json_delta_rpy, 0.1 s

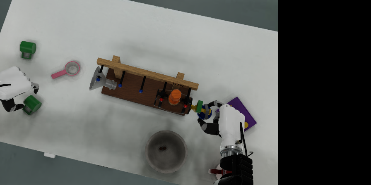R 413 -134 71, 24 85 -46, 97 -25 6, 38, tips -57 129 163, -65 187 181, -59 123 127, -78 125 114, -99 131 105. L 313 378 60, -18 -22 -96, 92 -38 -8, 47, tips 5 112 197, 4 191 200, 20 129 150, 41 136 144, 62 141 138. Camera 199 -2 1002, 23 7 -97, 28 -96 0

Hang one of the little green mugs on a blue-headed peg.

{"right": {"position": {"x": 0.3, "y": -0.7, "z": -4.0}, "grip": 0.00}, "left": {"grip": 0.85}}
